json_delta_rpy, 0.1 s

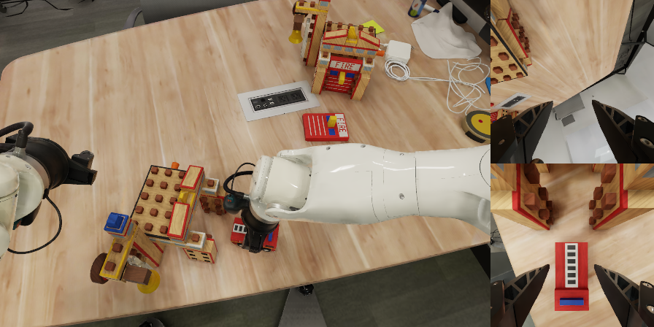R 390 -120 56, 7 19 -98, 91 -42 -1, 71. L 536 186 302, 77 -1 -64, 32 87 38, 65. Camera 171 -46 744, 50 -12 -86, -24 -97 0

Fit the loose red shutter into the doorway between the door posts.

{"right": {"position": {"x": 10.3, "y": -11.9, "z": 7.8}, "rotation": {"roll": 0.8, "pitch": -1.6, "yaw": -3.2}, "grip": 0.80}, "left": {"grip": 0.73}}
